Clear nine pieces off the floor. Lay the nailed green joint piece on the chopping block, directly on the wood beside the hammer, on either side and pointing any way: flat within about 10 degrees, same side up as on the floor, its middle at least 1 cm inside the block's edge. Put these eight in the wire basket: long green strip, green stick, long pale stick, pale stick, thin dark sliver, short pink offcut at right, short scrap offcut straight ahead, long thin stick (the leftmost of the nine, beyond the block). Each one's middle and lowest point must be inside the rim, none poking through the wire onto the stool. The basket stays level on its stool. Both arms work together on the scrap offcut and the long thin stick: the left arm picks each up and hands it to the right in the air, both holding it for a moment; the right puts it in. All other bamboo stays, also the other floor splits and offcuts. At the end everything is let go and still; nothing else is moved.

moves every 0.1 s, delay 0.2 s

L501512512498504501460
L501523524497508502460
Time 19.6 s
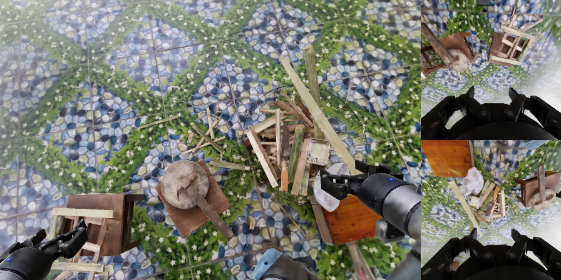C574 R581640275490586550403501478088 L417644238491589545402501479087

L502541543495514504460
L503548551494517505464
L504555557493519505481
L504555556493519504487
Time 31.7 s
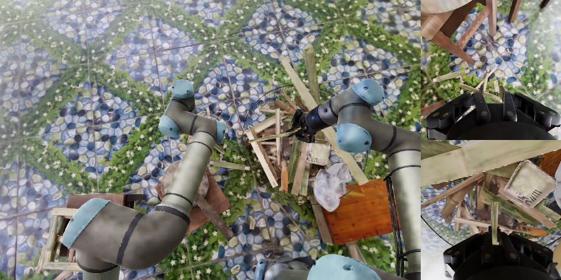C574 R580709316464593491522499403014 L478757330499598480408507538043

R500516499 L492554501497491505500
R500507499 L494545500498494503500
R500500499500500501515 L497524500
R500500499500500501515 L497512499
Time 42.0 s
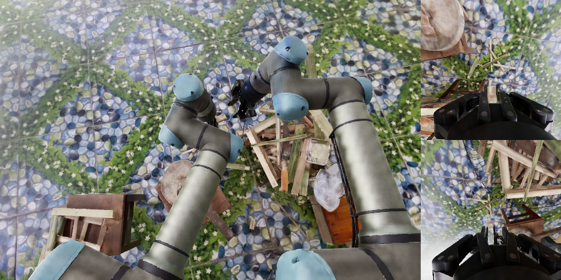C574 R521690332463592488530500405047 L508708329524597507469501595024

L500497500
L500497500
L500497500
hold
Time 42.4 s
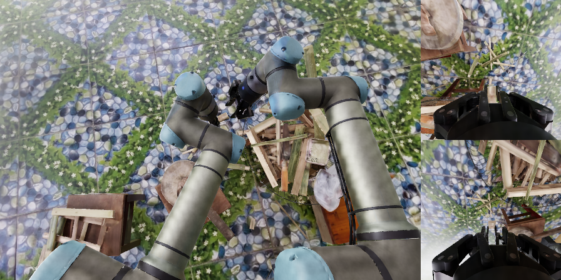C574 R520690332463592488531500405047 L509707329525597507470501595024

hold
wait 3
R496512500
R491523499
R489530498
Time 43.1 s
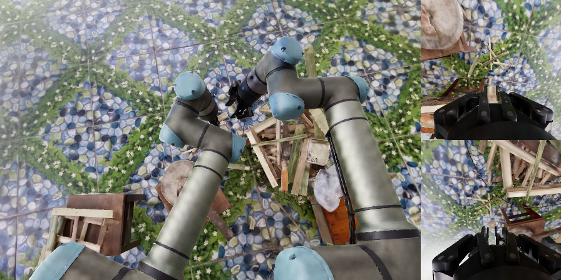C574 R520691332463592488531499405047 L509707329525597508470500595024

R489528498
R492523499
R493518500500501500500
R497509500
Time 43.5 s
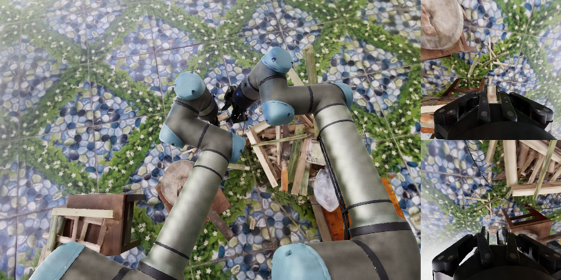C574 R516701332463592487531499405047 L509707329525597508470500595024

R498504500
R500500500500500500460
R500500500500500500460
R500500500500500500460
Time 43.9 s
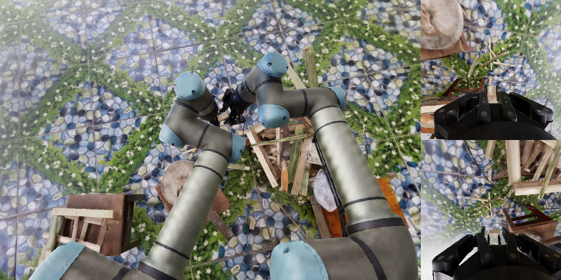C574 R515704332463592488530499405046 L509707329525597508470500595024

R500500500500500500471
R500500500500500500475
R500500500500500500475
R500500500500500500475
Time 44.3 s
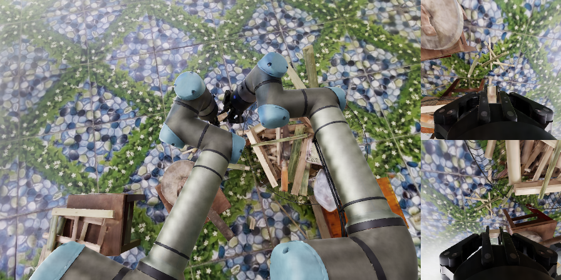C574 R515704332463592488530499405026 L509707329525597508470500595024

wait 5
L500500500500501500522
L500500500500501500522
L500500500500500500522
L500500501500499500513
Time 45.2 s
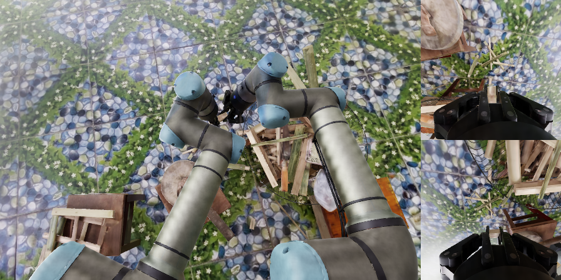C574 R515704332463592488530499405026 L509707329525597507470500595029

L495484500
L491468498500501500500
R512496495500497499490 L480489504502514504500
R524492490500494499490 L474523512503527507500
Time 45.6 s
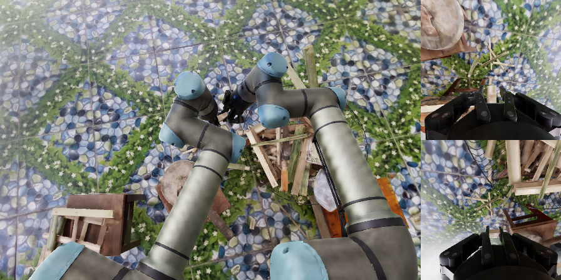C574 R515704332463592488530499405026 L508704329525597507470500595046

R547486480499481496490 L474560517503534509494
R560484474498470494490 L480571517502531508494
R570485470496457493490 L484579516502528507494
R570489470494453494490 L484579515502527507500
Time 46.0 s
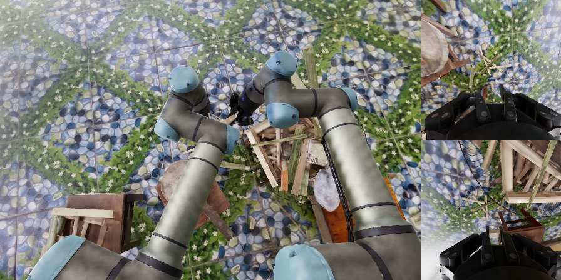C574 R526702327468593482543497410026 L500712333519598504501496600043

R568495471491450497490 L485579514501527506500
R566501472488450499490 L486579514500527506500
R565504472484451502490 L487579514499526505500
R564506473482452504490 L487579514499525505500
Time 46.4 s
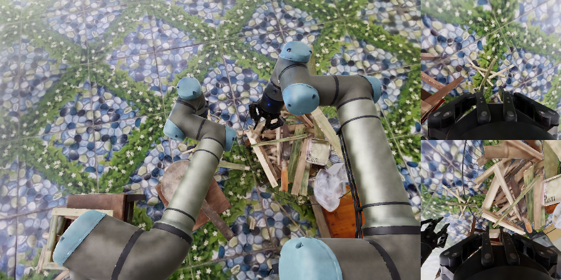C574 R551698316491592461585487449026 L495740338511599501535495594040

R564511473478455507490 L488576512499521504500
R564516473476456509490 L490574510499518504500
R551528479479466508490 L493561506499511503500
R537537484484476507490 L495550504500507502500
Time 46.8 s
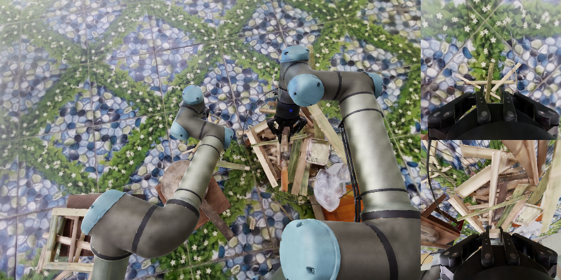C574 R574701306515580442599488510026 L491767343505600497561499579040

R517538493492489503490 L498527501
R508532496496495501490 L498513500
R501518500 L499502499
R500508500 L499502499
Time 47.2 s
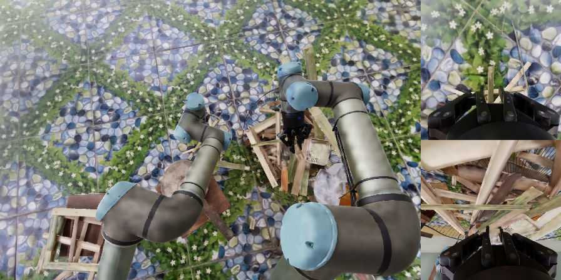C574 R587713301527570434593500538026 L489782344503600497568500573040

R500500500500500500516 L499502499
R500500500500500500516
R500500500500500500516
R500500500500500500509
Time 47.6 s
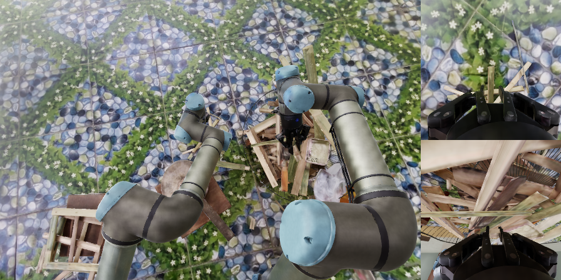C574 R587716301528570434592499538030 L489782344503600497568500573040

hold
hold
R500486506
R500473511501500501500
